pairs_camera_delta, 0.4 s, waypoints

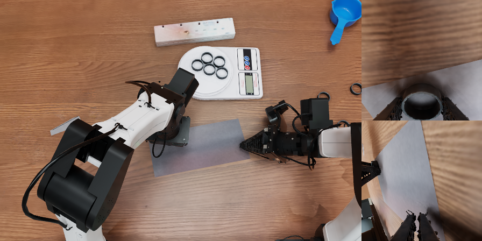R 156 62 916, -84 7 55, 53 36 77, 0. L -29 47 919, 3 33 94, 99 9 -6, 31. Camera 901, -1 -33 -94

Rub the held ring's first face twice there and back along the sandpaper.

R: position x=+17 y=+16 z=+19 rotation rx=-1.7 ry=+5.0 rz=-0.4 grip=+1 | L: position x=-3 y=-5 z=-16 rotation rx=+0.0 ry=+0.4 rz=+0.1 grip=-31
